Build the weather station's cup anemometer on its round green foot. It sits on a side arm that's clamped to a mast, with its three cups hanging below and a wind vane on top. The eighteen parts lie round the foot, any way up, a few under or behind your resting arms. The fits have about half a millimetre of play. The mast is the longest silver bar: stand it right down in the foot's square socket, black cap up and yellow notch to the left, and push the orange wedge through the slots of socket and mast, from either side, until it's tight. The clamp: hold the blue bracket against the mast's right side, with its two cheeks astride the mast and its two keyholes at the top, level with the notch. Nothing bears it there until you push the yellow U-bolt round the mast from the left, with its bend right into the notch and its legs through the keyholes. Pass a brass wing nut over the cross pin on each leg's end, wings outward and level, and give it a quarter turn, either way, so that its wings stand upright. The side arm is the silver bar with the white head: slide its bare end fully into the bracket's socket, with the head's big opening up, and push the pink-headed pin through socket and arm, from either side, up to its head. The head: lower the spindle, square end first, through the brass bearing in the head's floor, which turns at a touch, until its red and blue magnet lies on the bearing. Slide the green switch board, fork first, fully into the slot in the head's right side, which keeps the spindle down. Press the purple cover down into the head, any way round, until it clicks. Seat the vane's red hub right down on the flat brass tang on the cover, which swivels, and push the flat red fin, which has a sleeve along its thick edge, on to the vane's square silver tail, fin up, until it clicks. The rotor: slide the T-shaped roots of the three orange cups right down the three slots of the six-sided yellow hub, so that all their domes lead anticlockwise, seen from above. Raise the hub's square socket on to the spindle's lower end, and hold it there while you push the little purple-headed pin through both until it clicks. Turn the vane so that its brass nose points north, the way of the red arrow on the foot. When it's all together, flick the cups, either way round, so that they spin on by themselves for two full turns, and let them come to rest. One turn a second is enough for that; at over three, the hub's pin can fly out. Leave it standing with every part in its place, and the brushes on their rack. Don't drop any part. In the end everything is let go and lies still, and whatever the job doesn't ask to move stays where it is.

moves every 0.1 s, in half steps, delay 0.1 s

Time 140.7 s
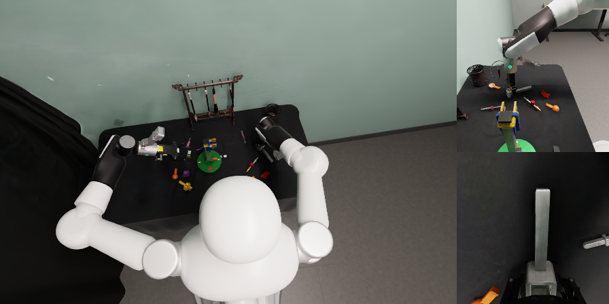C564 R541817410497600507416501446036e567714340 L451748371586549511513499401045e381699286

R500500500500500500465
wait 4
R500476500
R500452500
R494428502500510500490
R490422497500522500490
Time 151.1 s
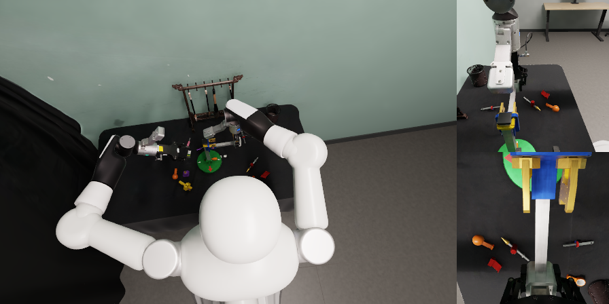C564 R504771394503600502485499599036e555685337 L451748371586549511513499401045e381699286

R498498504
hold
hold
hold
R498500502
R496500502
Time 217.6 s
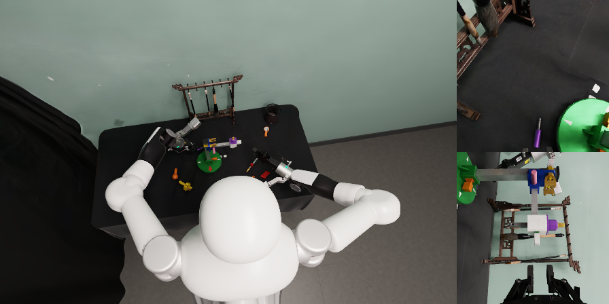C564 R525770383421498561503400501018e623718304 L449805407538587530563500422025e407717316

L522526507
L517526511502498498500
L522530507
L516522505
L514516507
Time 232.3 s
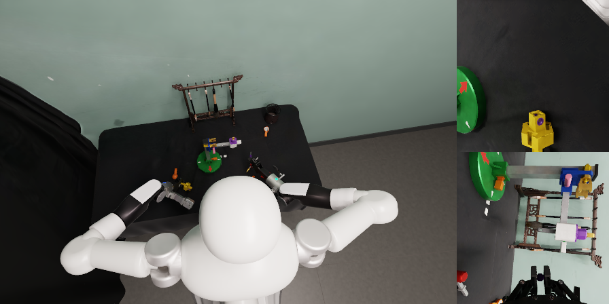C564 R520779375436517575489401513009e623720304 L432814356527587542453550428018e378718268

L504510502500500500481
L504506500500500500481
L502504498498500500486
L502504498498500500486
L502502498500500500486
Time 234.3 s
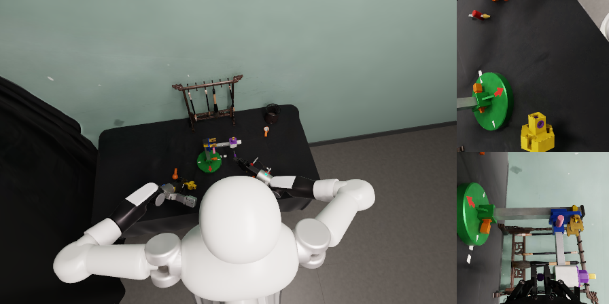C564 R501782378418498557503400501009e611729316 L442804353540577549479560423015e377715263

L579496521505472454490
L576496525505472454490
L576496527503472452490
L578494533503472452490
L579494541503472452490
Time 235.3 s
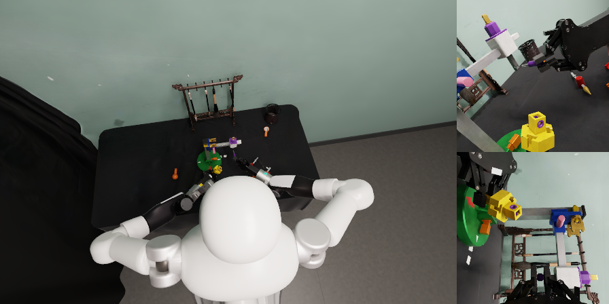C564 R501782378418498557503400502009e610730317 L479802371553530579567543439015e391744275

L577488573505472452490
L575492577505472452490
L569488579505472454490
L563490578503474458490
L542496559502482472490
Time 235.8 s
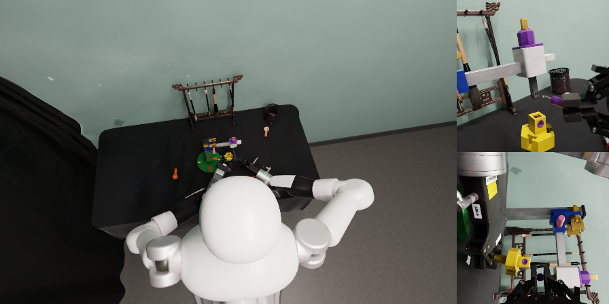C564 R501782378418498557503400502009e610730317 L497801389539508592591512460015e413762283

L525500540503490484490
L506500522502494494490
L501494512
L497490510
L495490510
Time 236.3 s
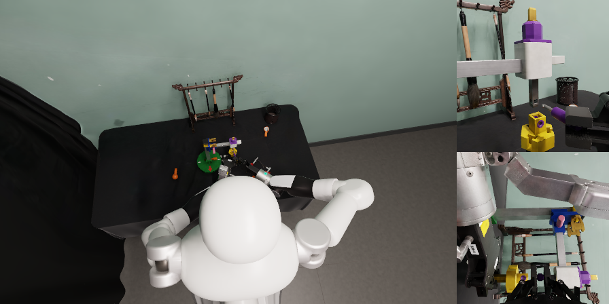C564 R501782378418498557503400502009e610730317 L502802395534504594594503466015e425766286

L497490508
L498494504
L500496502
L500496502
hold
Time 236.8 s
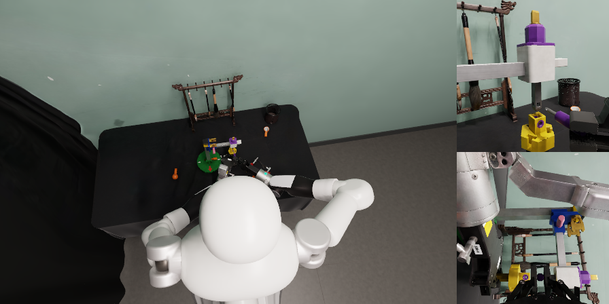C564 R501782378418498557503400502009e610730317 L501801396533503594594503467015e425766287

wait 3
L500496500498502500490
L500494500
L496496502
hold
hold
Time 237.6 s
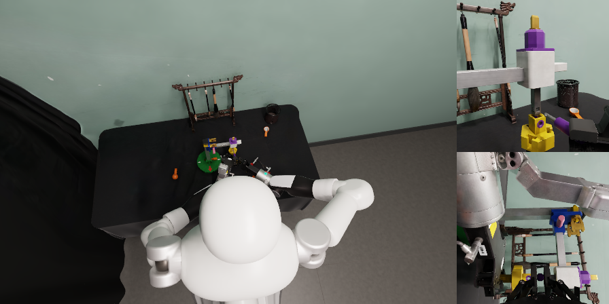C564 R501782378418498557503400502009e610730317 L502800396534504594594503466015e424765287

hold
hold
L498500500
L498498500498502500490
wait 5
L500500498
hold
hold
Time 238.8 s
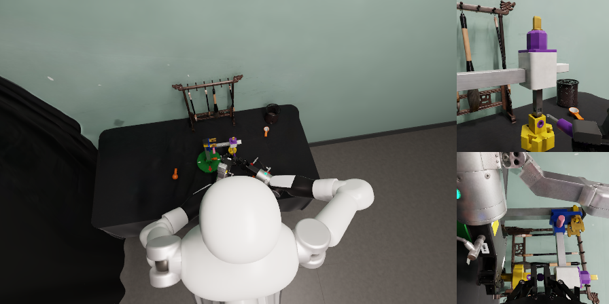C564 R501782378418498557503400502009e610730317 L501800396535504594594502465015e423765287

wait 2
L500498498500498502490
L502494498
L504492498
L502492500
L500492500
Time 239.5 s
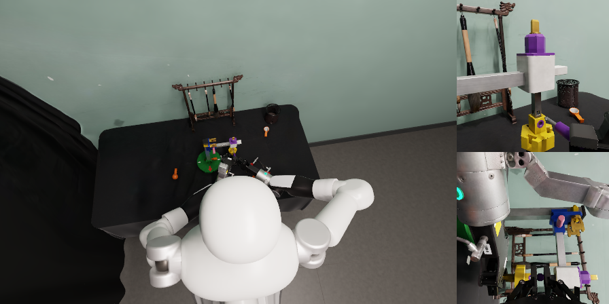C564 R501782378418498557503400502009e610730317 L501799396534505594594503466015e423765287

L500490502
L500492502
L500494502
hold
hold
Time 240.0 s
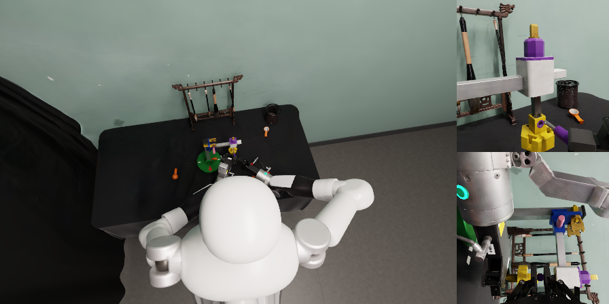C564 R501782378418498557503400502009e610730317 L502798395534505594594503466015e423765287

L500494502
L500492502
L500490500500498500490
L500490500
L502490498500498498490
L500492500
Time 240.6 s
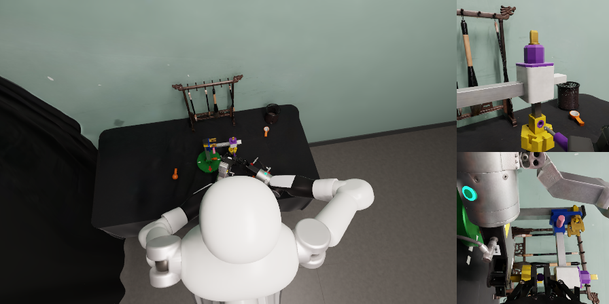C564 R501782378418498557503400502009e610730317 L502796395533505594594503467015e422765287

L502496498
L500498498
hold
hold
hold
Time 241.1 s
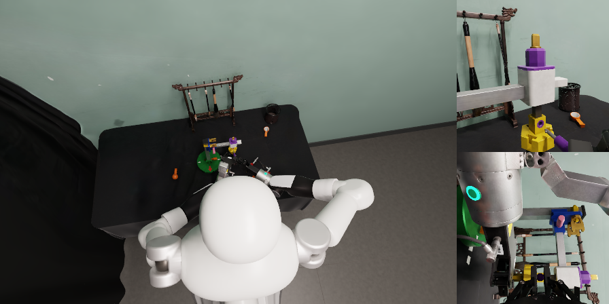C564 R501782378418498557503400502009e610730317 L501795395533505594594503467015e422765287

hold
R500498504
R499496510
R499496508
R500498506
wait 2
R498498506502498498491
R497498508
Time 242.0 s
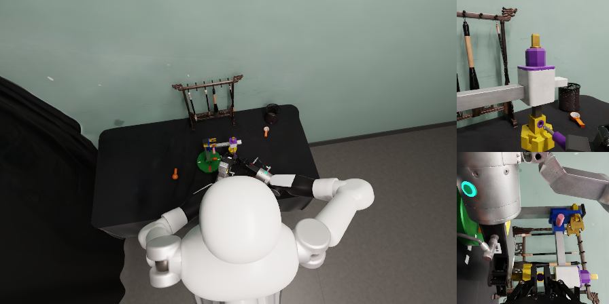C564 R501781379418498557503400502009e610729317 L502795395533505594594503467015e422765287

R498498506
hold
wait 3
R500500504
R499500508
R497498508
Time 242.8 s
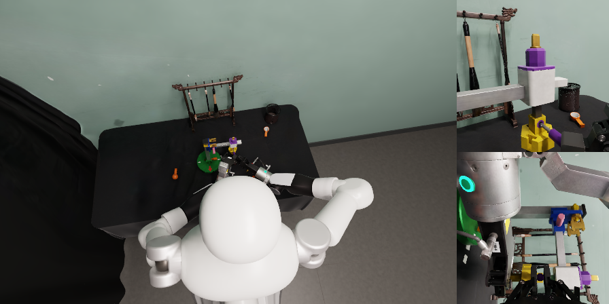C564 R500781380417498556502400501009e609729318 L502795395533505594594503467015e422765287

R497498508
R497500508
R497500510
R500498506
hold
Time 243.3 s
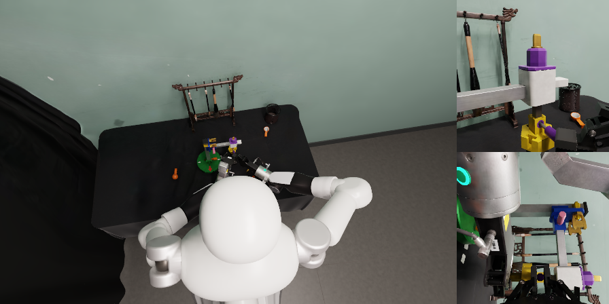C564 R500781382417499556502400501009e609729318 L501795395532505595595503468015e422765287

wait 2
R500500506
R497500512
R497500512
R497498512
R495498514
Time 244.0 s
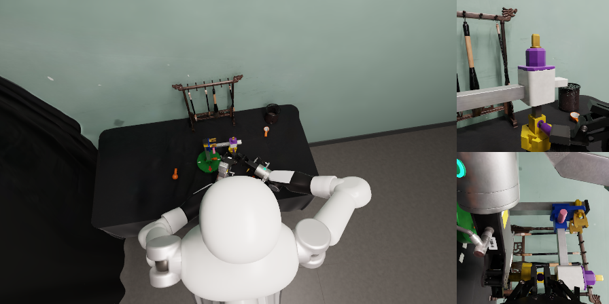C564 R500781384417499556502400501009e608729319 L502795395533505594594503467015e422765287

R497500512
R497500508
R497498508
R499498508
R500498506
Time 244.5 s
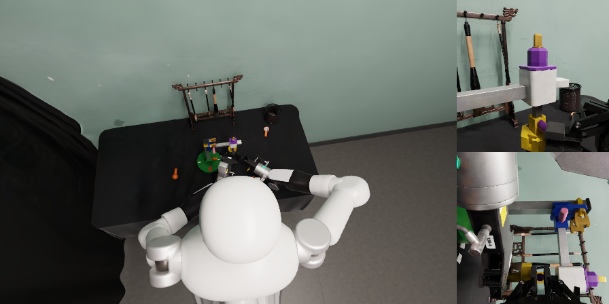C564 R499781385417499556503400501009e607729320 L501795396532505595595503468015e422765287

R502498506
R502498506
R502498506
R502498506
R500498506
R500498504
R502498504
R502498504
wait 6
R517500493500500500514
R529500484500500500510
R552502467500500500508
R566506450 L498500504
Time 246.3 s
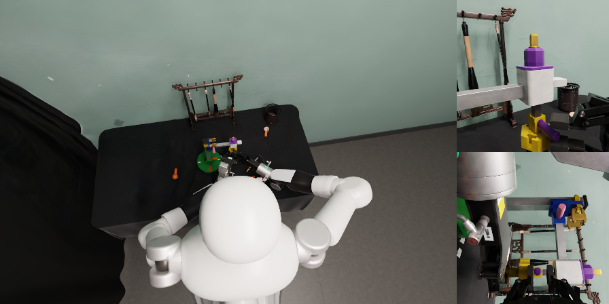C564 R503780384417498556503400500018e610728318 L502795395533505594594503467014e422765287

R575512465499502490522 L498500504
R571518481497502482522 L498500502
R560522524498504464514 L498500502
R552530558500506448500
R545520575502508444500
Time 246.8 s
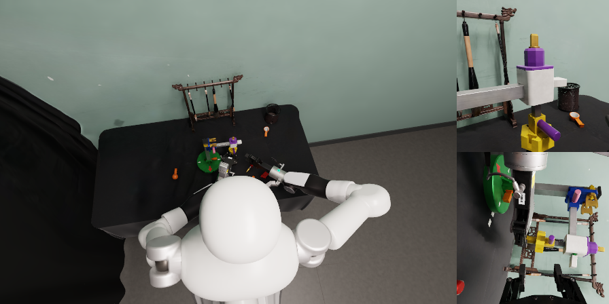C564 R519786383420516557482402502040e619721310 L502795395533505594594503467014e422765287

R543520573502508442500
R541520571502506444500e493478516
R539522571500504444500e482482525
R541524573500506444500
R539522575502506444500
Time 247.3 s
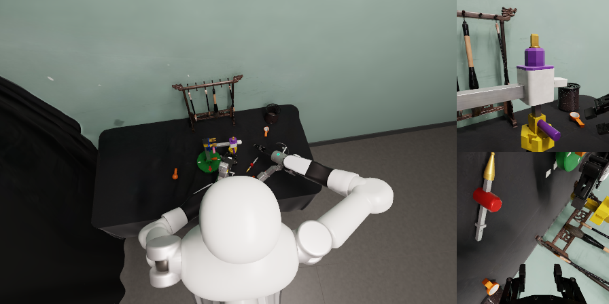C564 R532794402443554562434425506040e616714315 L502795395533505594594503467014e422765287

R537526573500506442500
R537528573500504442500
R537526573500504442500
R541530573498506442500
R534528566500504446500
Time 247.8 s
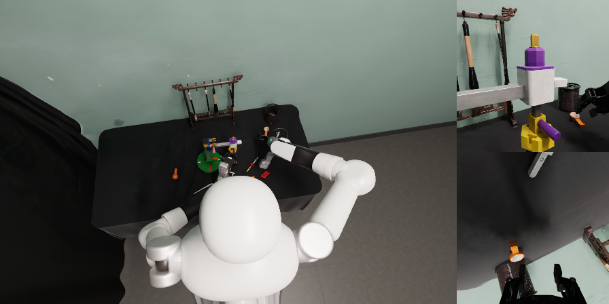C564 R544800421483575564406468512040e602709328 L502795395533505594594503467014e422765287

R532528560499502450500
R521524540498502464500
R512518523499502478500
R508512507499500488500
R504510498
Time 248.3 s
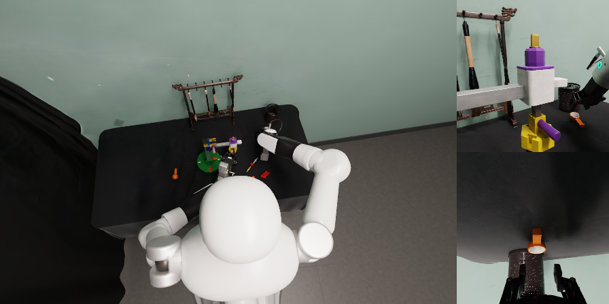C564 R550804433509576564401499515040e585711337 L502795395533505594594503467015e422765287

R502508496
R502506496
R502506496
R502506496e506510498
R500506496e506508498
R502504498
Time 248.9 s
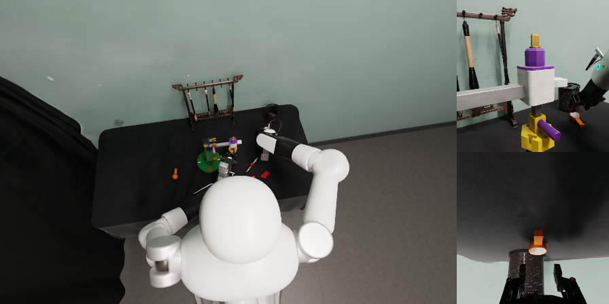C564 R550805433510576564401501515040e584712337 L502795395533505594594503467015e422765287

hold
hold
hold
hold
hold
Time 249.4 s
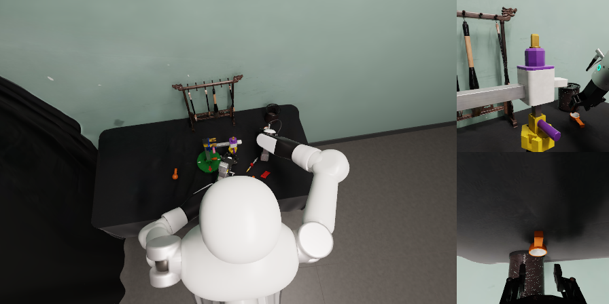C564 R550805433510576564401501515040e584712337 L502795395533505594594503467015e422765287

hold
R503518512
R504532524
R501530518500498502500
R499524514
R501522516
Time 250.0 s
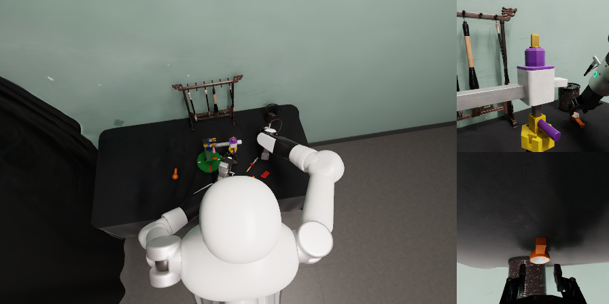C564 R552810437509576564401500515040e581716337 L502795395533505594594503467015e422765287

R497520514
R497516510
R497514508
R495514508
R495514508
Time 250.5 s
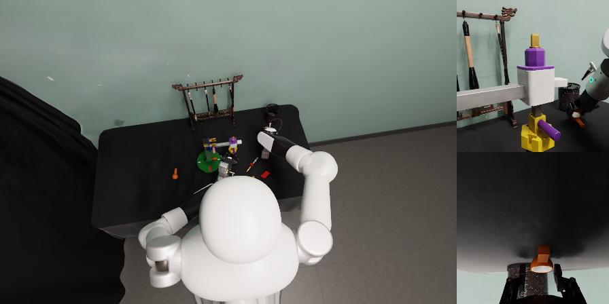C564 R552813440509576564401500515040e577720338 L502795395533505594594503467015e422765287

R497514508
R498510506
R496506502500498498460
R496502500500498498460
R496502500500500500469
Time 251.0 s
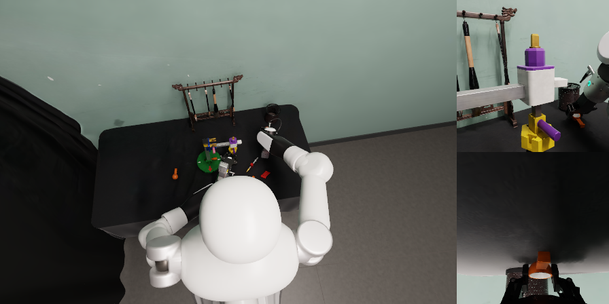C564 R553815442510576564401500514031e574722338 L502795395533505594594503467015e422765287

R496502500500500500469
R496502498500500500469
R496502498
R496502498
hold
